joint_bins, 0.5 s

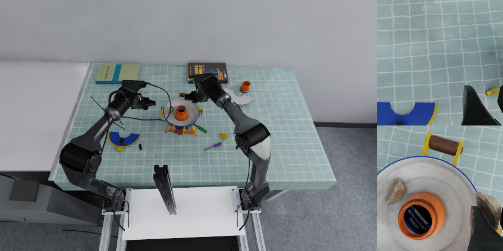R joints 30 111 -103 -6 62 21, 421 -66 207, 41 13 -90, 21 -98 -4, 22. L joints -24 87 -76 11 54 -22, 377 189 221, 49 -4 -87, -8 -100 0, 27. Camera -194 -8 968, 52 -2 -85, -1 -100 2

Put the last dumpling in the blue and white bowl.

136 154 113 125 117 164 0 127 128 130 130 126 125 67
